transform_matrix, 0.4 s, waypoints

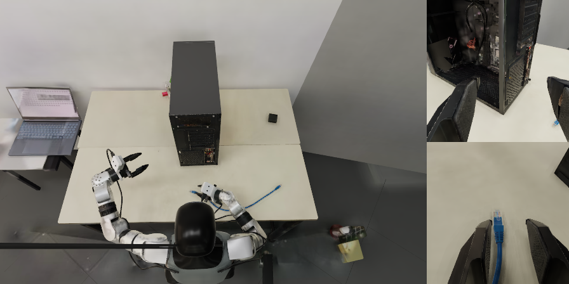R 286 8 39, 40 80 -44, 91 -39 11, 30. L 340 227 258, 56 -83 -7, -83 -56 1, 58. Camera -112 -33 1160, 51 -3 -86, -3 -100 2
right matrix: 0.083 0.913 0.399 0.286 0.449 -0.391 0.803 0.008 0.890 0.113 -0.443 0.039; gripper: 0.030
left matrix: 0.052 -0.827 0.559 0.340 -0.052 -0.561 -0.826 0.227 0.997 0.014 -0.073 0.258; gripper: 0.058

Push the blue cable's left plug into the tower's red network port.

right matrix: 0.132 0.926 0.354 0.283 0.353 -0.378 0.856 0.007 0.926 0.012 -0.376 0.036; gripper: 0.032
left matrix: 0.052 -0.826 0.561 0.340 -0.051 -0.563 -0.825 0.227 0.997 0.014 -0.072 0.258
